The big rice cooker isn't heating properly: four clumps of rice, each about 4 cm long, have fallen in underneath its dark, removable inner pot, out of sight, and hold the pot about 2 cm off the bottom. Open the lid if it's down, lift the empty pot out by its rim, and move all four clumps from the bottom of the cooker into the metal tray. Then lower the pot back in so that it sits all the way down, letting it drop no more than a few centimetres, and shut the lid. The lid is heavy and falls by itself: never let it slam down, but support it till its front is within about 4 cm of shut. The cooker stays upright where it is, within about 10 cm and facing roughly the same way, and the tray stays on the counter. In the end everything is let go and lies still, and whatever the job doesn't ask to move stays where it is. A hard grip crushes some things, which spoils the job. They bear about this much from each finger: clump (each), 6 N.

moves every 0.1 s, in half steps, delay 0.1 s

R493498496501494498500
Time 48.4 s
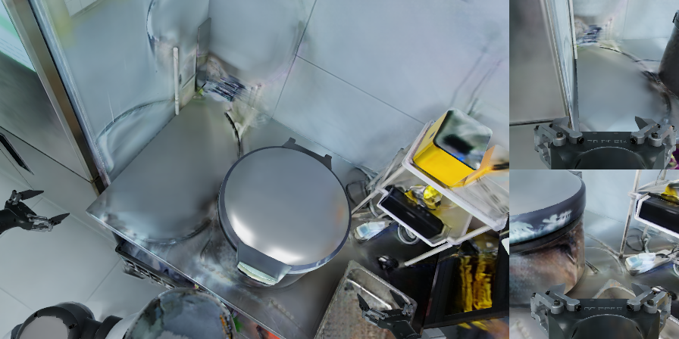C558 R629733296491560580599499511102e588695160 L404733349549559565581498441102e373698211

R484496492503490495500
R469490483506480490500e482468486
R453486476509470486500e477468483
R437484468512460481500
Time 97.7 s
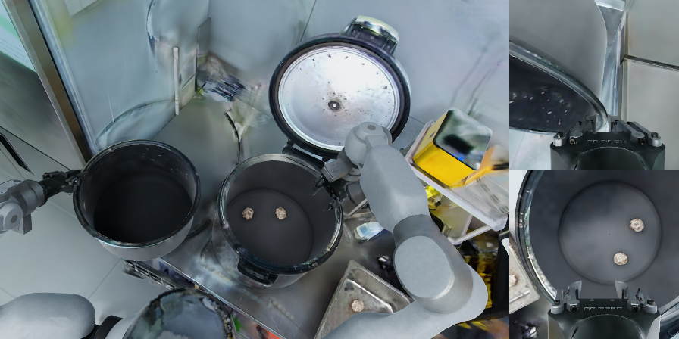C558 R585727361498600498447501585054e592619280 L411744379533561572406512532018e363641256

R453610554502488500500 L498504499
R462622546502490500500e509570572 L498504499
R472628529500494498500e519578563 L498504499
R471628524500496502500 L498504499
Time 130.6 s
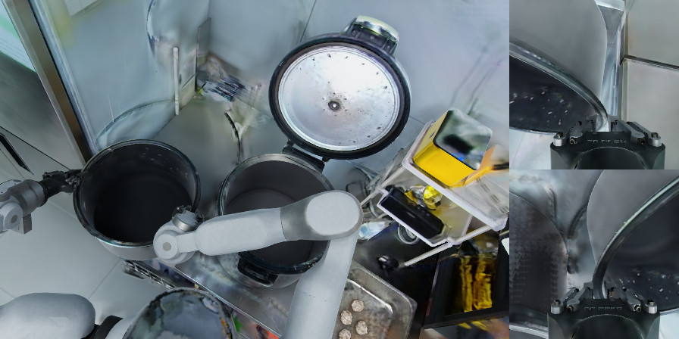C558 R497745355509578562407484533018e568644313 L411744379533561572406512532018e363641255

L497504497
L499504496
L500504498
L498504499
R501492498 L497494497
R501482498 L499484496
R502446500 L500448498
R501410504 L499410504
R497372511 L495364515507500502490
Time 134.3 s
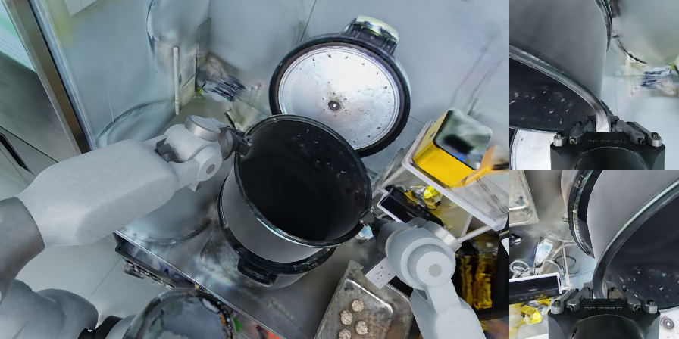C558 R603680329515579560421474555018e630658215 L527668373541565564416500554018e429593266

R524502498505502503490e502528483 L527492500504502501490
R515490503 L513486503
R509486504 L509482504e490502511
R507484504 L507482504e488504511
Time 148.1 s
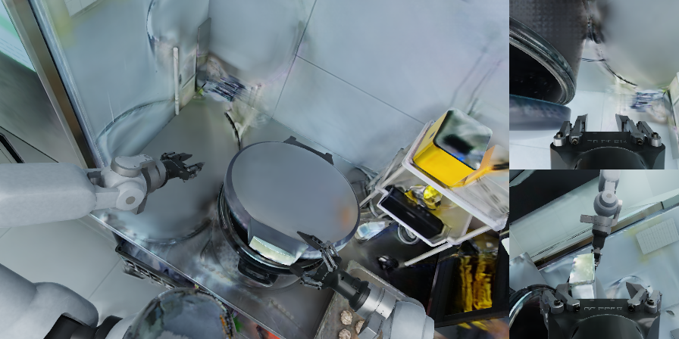C558 R551688308420512559516410541087e606725188 L496706376550560563417512554045e386619291

R487592480495502495500
R488582486495502497500
R491566490496502499500
R492554494496502499500
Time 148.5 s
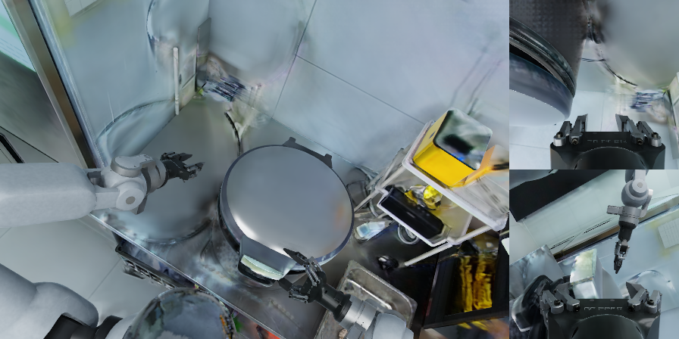C558 R549706305422518559513411544087e595730181 L496706376550560563417512554045e386619291

R493546496498502499500
R493542498498502499500
R502530491
R509520486
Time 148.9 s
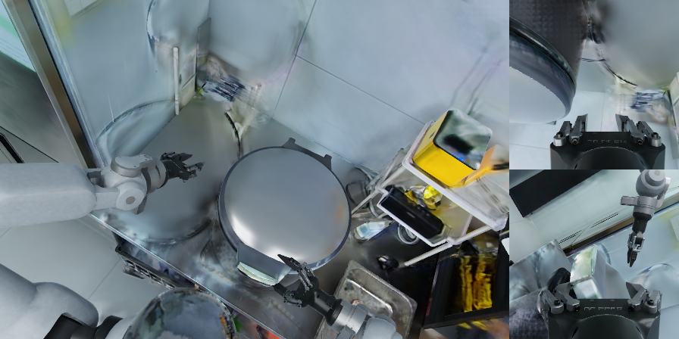C558 R549716305423522560511412546087e589731178 L496706376550560563417512554045e386619291

R539502466
R566490449
R570492456
R556494466
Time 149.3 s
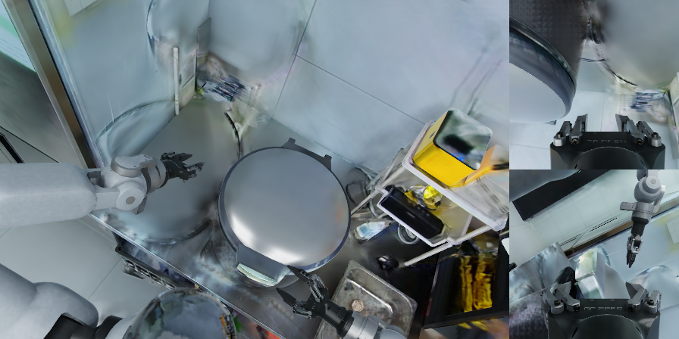C558 R558714297422520560512412545086e586729174 L496706376550560563417512554045e386619291

R529498483
R511502495
hold
hold
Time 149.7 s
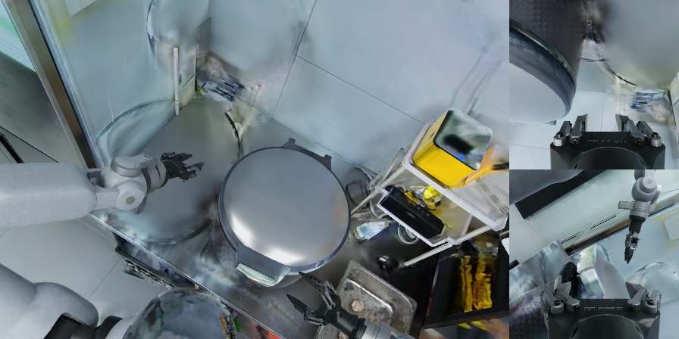C558 R562714295423520560513412546086e585726171 L496706376550560563417512554045e386619291

hold
hold
hold
hold
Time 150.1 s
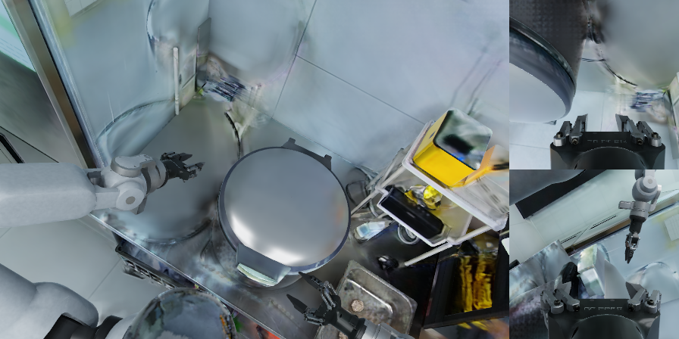C558 R562714294423520560512412546086e585726171 L496706376550560563417512554045e386619291

hold
hold
hold
hold
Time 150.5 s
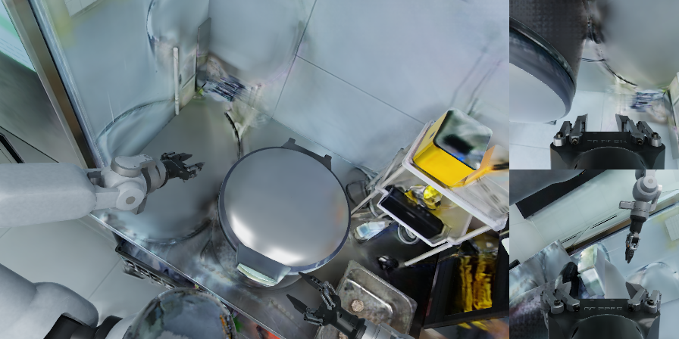C558 R562714294423520560512412546086e585726171 L496706376550560563417512554045e386619291

hold
hold
hold
hold
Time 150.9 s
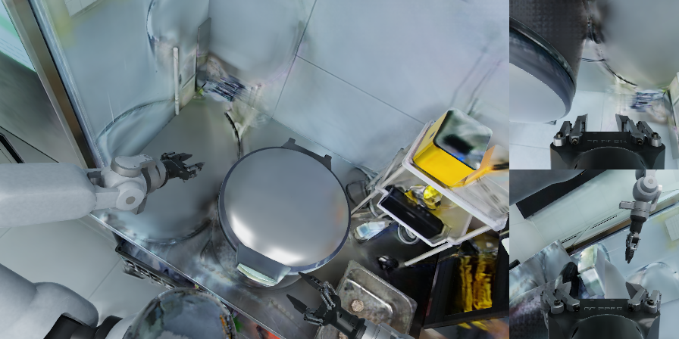C558 R562714294423520560512412546086e585726171 L496706376550560563417512554045e386619291

done
